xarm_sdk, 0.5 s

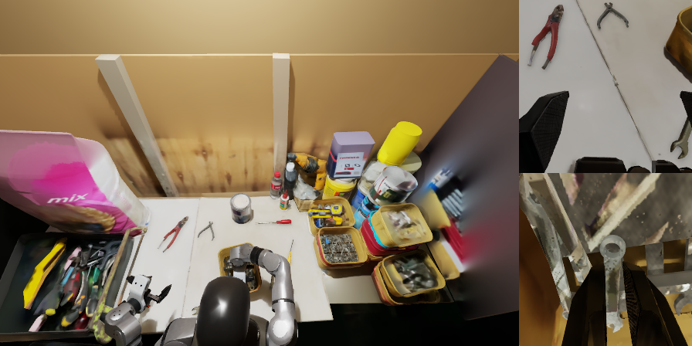R 260 2 33, 0 -7 -100, -7 100 -7, 11. L 160 291 187, 76 -27 -59, -31 -95 4, 82. Camera -50 -61 1051, 66 0 -75, 3 -100 2
right.set_servo_cartesian([260.1, 1.7, 32.8, -176.2, -0.4, -176.1])
right.set_gripper_position(112)
left.set_servo_cartesian([160.0, 290.7, 187.3, 176.0, -53.9, -14.8])
left.set_gripper_position(850)

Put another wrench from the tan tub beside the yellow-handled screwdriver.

right.set_servo_cartesian([260.4, 0.9, 52.3, -176.3, -0.8, -176.2])
right.set_gripper_position(0)
left.set_servo_cartesian([160.0, 290.8, 187.4, 176.1, -53.8, -14.9])
